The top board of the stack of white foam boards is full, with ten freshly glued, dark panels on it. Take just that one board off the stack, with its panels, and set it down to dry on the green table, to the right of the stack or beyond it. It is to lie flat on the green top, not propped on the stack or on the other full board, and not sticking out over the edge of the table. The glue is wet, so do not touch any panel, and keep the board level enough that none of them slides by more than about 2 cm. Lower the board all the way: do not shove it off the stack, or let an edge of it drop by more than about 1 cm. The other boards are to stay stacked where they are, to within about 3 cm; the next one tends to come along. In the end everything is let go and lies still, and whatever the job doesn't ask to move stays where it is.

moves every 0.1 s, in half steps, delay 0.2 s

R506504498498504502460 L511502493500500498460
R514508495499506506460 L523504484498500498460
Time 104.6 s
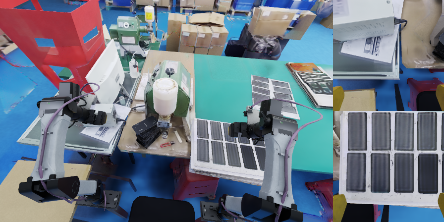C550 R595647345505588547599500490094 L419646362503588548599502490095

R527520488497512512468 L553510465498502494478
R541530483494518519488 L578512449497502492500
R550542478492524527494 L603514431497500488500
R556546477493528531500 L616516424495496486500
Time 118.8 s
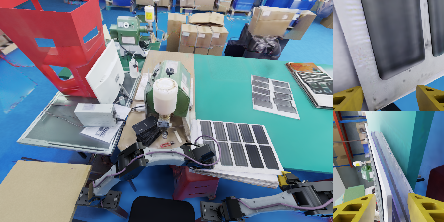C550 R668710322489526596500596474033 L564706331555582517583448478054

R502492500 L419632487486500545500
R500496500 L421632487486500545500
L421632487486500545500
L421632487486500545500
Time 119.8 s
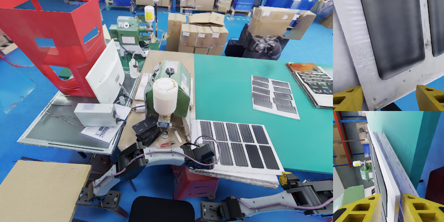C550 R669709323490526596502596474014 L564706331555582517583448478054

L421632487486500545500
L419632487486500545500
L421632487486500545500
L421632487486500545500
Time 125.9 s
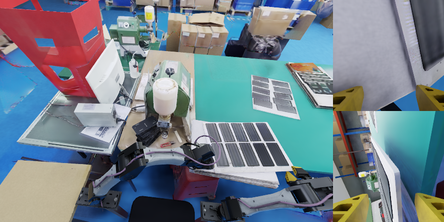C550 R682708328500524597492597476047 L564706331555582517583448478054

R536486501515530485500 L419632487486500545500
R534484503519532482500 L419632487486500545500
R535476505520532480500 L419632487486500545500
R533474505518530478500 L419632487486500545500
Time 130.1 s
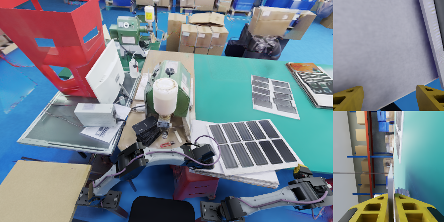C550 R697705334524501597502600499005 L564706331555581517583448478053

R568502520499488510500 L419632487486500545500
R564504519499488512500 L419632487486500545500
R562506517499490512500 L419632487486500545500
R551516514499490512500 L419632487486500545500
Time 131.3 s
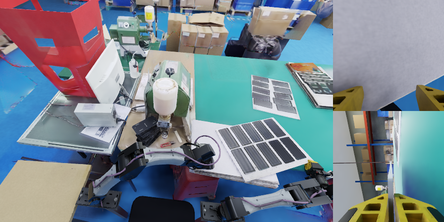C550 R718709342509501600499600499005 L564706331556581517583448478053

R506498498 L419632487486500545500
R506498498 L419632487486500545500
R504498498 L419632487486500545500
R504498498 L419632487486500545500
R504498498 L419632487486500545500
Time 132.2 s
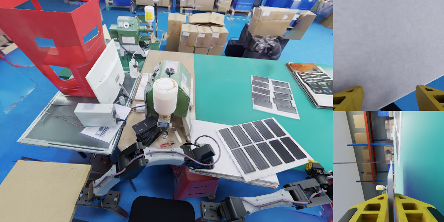C550 R719708342509500600499600500005 L564706331556581517583448478053

R500502498498500502530 L419632487486500545500
R500502498498500502530 L419632487486500545500
R493498491498506496517 L419632487486500545500
R487494483495512492500 L419632487486500545500
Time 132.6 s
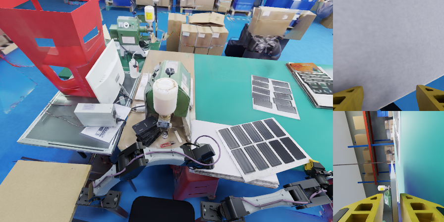C550 R719709342509501600494600500025 L564706331556581517583448478053

R476492472493518491500 L419632487486500545500
R471482464493520487500 L419632487486500545500
R465482461495518484500 L419632487486500545500
R459480461494512480500 L419632487486500545500
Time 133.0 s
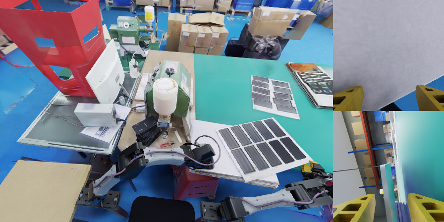C550 R716710339514504599488599498034 L564706331556581517583448478053

R435478461496508476500 L419632487486500545500
R413474463498504474500 L419632487486500545500
R387472463498502472500 L419632487486500545500
R375470464499498470500 L419632487486500545500
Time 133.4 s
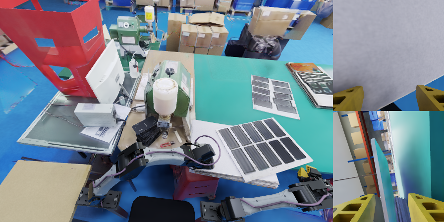C550 R708712332520507598483599497034 L564706331556581517583448478053

R373468469499496468500 L419632487486500545500
R375468472499496468500 L419632487486500545500
R400468480499494468500 L419632487486500545500
R421470487497494468500 L419632487486500545500
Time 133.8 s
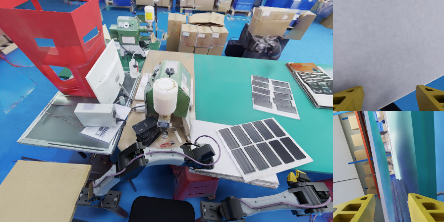C550 R689712326523507597482598497034 L564706331556581517583448478053

R453472494497494468500 L419632487486500545500
R470476499498494472500 L419632487486500545500
R482480502498496476500 L419632487486500545500
R482482502498496480500 L419632487486500545500
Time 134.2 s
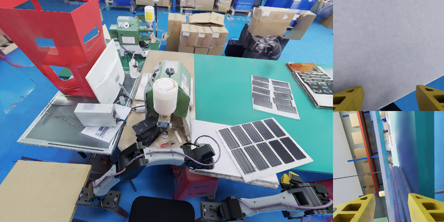C550 R679710324523506597486599497034 L564706331556581517583448478053

R482484502498496480500 L419632487486500545500
R482486502498496482500 L419632487486500545500
R486486501499496484500 L419632487486500545500
R492490501499498488500 L419632487486500545500
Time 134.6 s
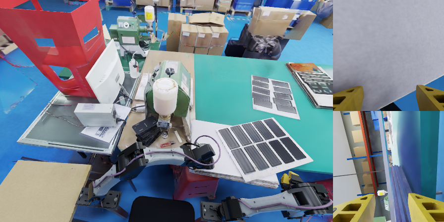C550 R678710324522505597490599497034 L564706331556581517583448478053

R496494500499498492500 L419632487486500545500
L419632487486500545500
L419632487486500545500
L419632487486500545500
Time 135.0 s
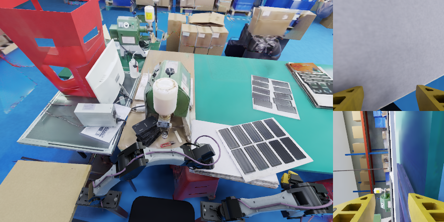C550 R677708324521504598497600496034 L564706331556581517583448478053

L419632487486500545500
R502504506 L419632487486500545500
R503504512 L419632487486500545500
R506504524 L419632487486500545500
R509506531 L419632487486500545500
R512506541 L419632487486500545500
R516508545 L419632487486500545500
R519510537500506504500 L419632487486500545500
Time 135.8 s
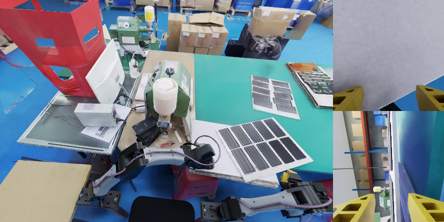C550 R676707326519504598498600496034 L564706331556581517583448478053

R518514529501508506500 L419632487486500545500
R515518517501508508500 L419632487486500545500
R513520511501506508500 L419632487486500545500
R513520507501506508500 L419632487486500545500
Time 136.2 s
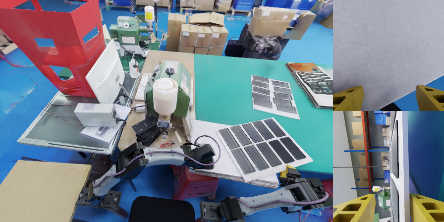C550 R677706331520504598500600496034 L564706331556581517583448478053

R511522507499504508500 L419632487486500545500
R511522507499504508500 L419632487486500545500
R509522507499504508500 L419632487486500545500
R506522505499502508500 L419632487486500545500
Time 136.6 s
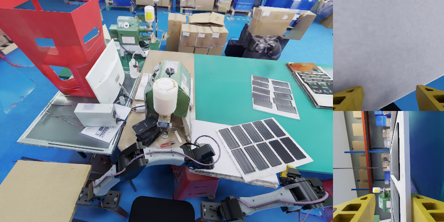C550 R677706331520504598500600496034 L564706331556581517583448478053

R502518504499502508500 L419632487486500545500
R502510502501502506500 L419632487486500545500
L419632487486500545500
L419632487486500545500
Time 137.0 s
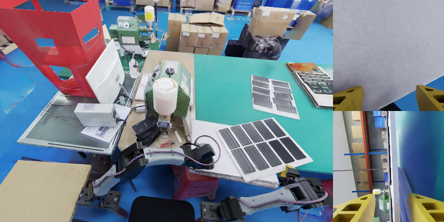C550 R678709332522505597497600496034 L564706331556581517583448478053

L419632487486500545500
R500496500 L419632487486500545500
R500496500 L419632487486500545500
R500496500 L419632487486500545500
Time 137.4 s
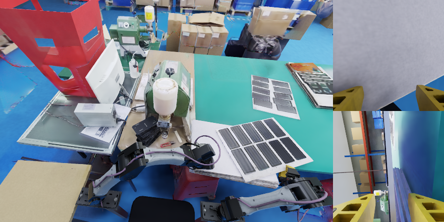C550 R678709332522505597496600496034 L564706331556581517583448478053

L419632487486500545500
L419632487486500545500
L419632487486500545500
L419632487486500545500
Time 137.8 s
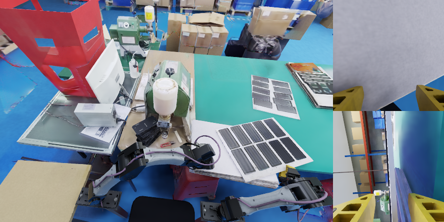C550 R679709332522505597496600496034 L564706331556581517583448478053

L419632487486500545500
L419632487486500545500
R498500500500500500466 L419632487486500545500
R500500500500500500466 L419632487486500545500
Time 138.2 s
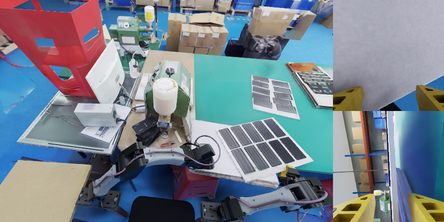C550 R679709332522504597497600496034 L564706331556581517583448478053

R500500500500500500486 L419632487486500545500
L419632487486500545500
R498504500 L419632487486500545500
R498504500 L419632487486500545500
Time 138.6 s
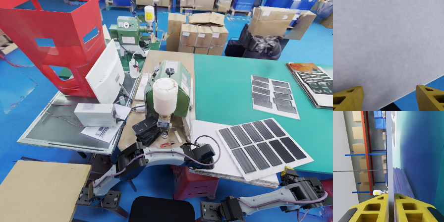C550 R679708332522504597498600496005 L564706331556581517583448478053

R498504500 L419632487486500545500
R498504500 L419632487486500545500
R498502500 L419632487486500545500
R498500500 L419632487486500545500
R500486500 L419632487486500545500
R502470500502500504496 L419632487486500545500
R502450500504500504496 L419632487486500545500
R506430499506500501496 L419632487486500545500
R508418499508500499496 L419632487486500545500
R510406499510500497496 L419632487486500545500
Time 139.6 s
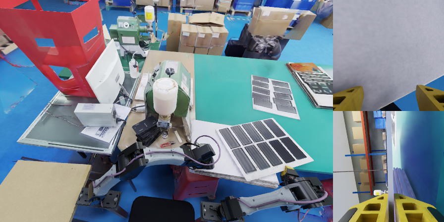C550 R679707332522504597496600496005 L564706331556581517583448478053

R514404501509500493496 L419632487486500545500
R518408502509500493496 L419632487486500545500
R535418505507504491496 L419632487486500545500
R551424510507508491496 L419632487486500545500
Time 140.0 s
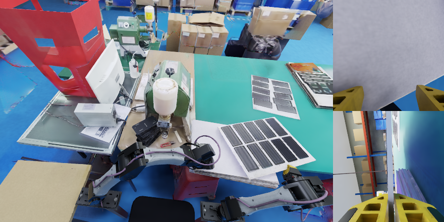C550 R680703332523504597494600497005 L564706331556581517583448478053

R573424514507514489496 L419632487486500545500
R588428517507518489496 L419632487486500545500
R600436518507524493496 L425622490488500543500
R606450517506528498496 L431610492489500539500
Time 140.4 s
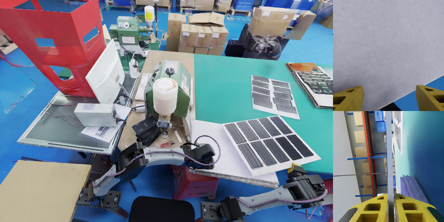C550 R688699334527503596497600498005 L564706331556581517583448478053

R608462517506528499496 L446588497493500531500
R606464515506528499496 L458564500494500525500
R603458513508528495496 L468540503498500518500
R599450512507526491496 L476516506499500514500
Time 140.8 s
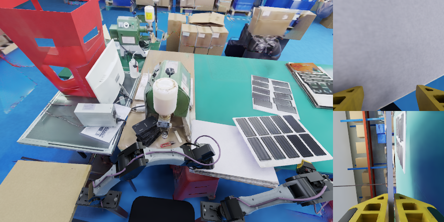C550 R703699338538505592494600497005 L564706331556581517583448478053

R603442513509526487496 L476500506499500512500
R606436517509524485496 L478482506499500512500
R610430517508524481496 L478468506499500510500
R610426517508524481496 L480452506501500506500
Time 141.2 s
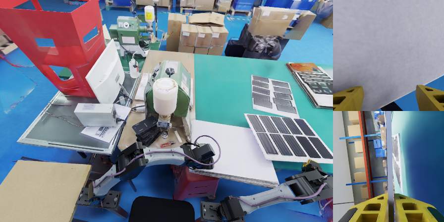C550 R715703340548509587490599496005 L563706331554582516583449478053

R604422515508524479496 L480444504
R598420514508522477496 L478436502
R583416511508518477496 L478420500
R571410510508516475496 L478404500504500496500
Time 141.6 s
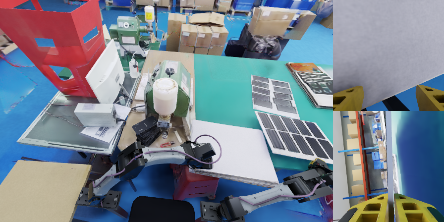C550 R732707343559513580487599493005 L561705330549586515586454479053

R549404508510510473496 L470386497505500492500
R535410505510508475496 L461376493505500490500
R524420500508504475496 L439372485505500490500
R520430496508504477496 L416384479503500494500
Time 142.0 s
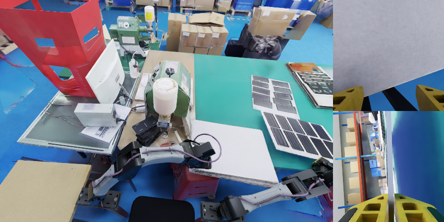C550 R739708345563515576488599491005 L558698329549586515587455479053

R518440496506502479496 L397400475
R518450496504502482496 L393408473
R518458496505502484496 L397418475
R516462497503502486496 L402424476
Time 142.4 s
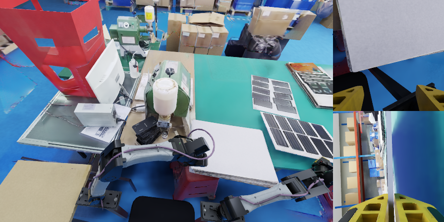C550 R740708345563515576490599489005 L548685326551585515586453479053

R514468497503504490496 L420438483
R514474499501504492496 L435452485
R514480499501504494496 L455466492
R514484499500504498496 L468476497
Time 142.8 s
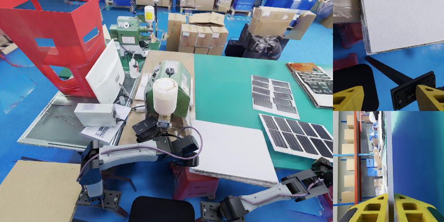C550 R740709346563515576494599486005 L536677323551584516585452479053

R512490499 L478480498
R512494499498504500496 L480478500
R512496499 L480478500
R510498501 L480478500
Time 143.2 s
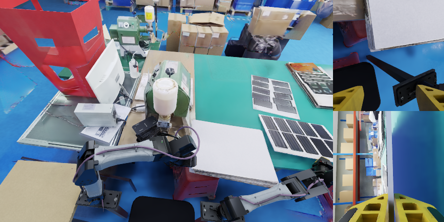C550 R740708346563515576495599484005 L533676322550585515586453479053

R510500499 L484478499
R508502499 L490482501
R508502499 L496492502
R508500499
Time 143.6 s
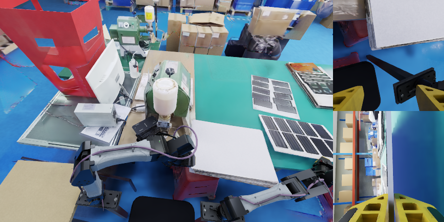C550 R741708346563515576495599484005 L531673322551584516585452479053

R508500499 L500504502
R508500499
R508500499
R508500499
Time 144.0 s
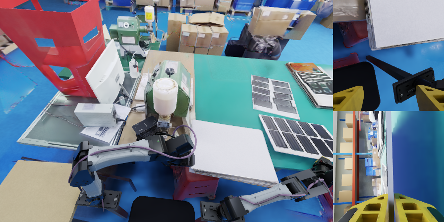C550 R741708346563515576495599484005 L531673322552584516585452479053

R506500498
R506500498
R504500498
R504500498
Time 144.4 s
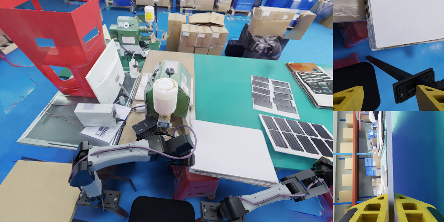C550 R741708346563515576495599484005 L531673322552584516585452479053

R504500496
R504500496
R503500494
R503500494
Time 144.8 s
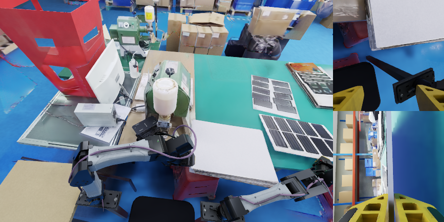C550 R741708346563515576495599484005 L531673322552584516585452479053

R504496498496502500540
R502494500496502500540
R499480508494498499527
R495460516491494493500
